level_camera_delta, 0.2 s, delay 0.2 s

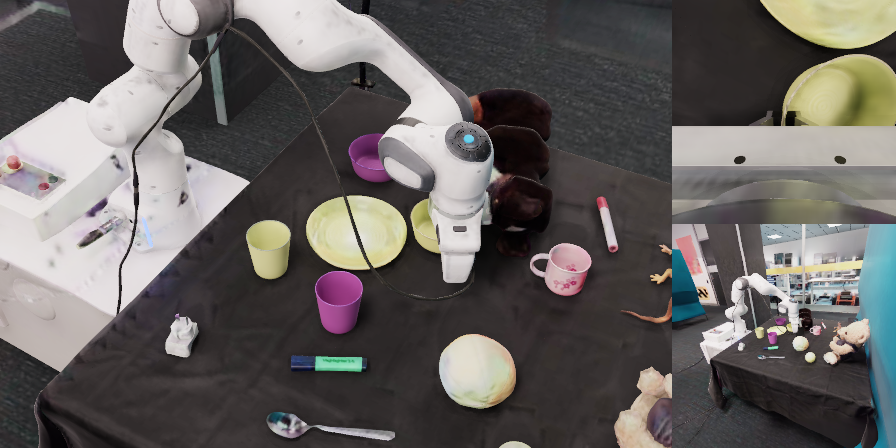R 194 938 956, 0 97 22, -1 -22 97, 3. Camera 982, 0 68 73, 100 0 0

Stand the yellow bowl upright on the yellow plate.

R498460501500500500497
